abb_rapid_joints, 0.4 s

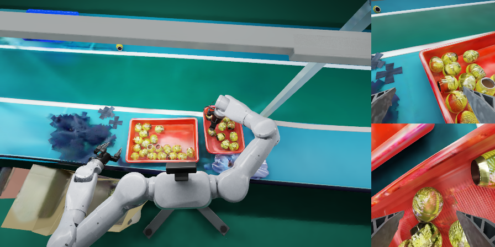R joints 5 -47 -38 -80 59 46 49, 396 -210 95, -20 15 -97, 85 -47 -25, 66. L joints 12 43 26 -120 -59 -4 -27, 253 408 199, 76 -29 -58, -38 -93 -3, 83. Camera -14 -18 1310, 34 0 -94, -3 -100 -1
T_ROB_R: MoveAbsJ [5.1,-46.8,-38.2,-80.4,59.0,45.6,48.7], vmax, fine, tool0;
T_ROB_R: g_MoveTo 65.5;
T_ROB_L: MoveAbsJ [12.0,42.9,25.8,-119.8,-59.3,-3.8,-26.7], vmax, fine, tool0;
T_ROB_L: g_MoveTo 82.6;

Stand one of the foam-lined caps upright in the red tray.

T_ROB_R: MoveAbsJ [-1.5,-45.0,-36.6,-83.2,67.7,46.4,33.7], vmax, fine, tool0;
T_ROB_R: g_MoveTo 65.4;
T_ROB_L: MoveAbsJ [14.1,38.3,22.3,-128.7,-44.6,-0.9,-21.4], vmax, fine, tool0;
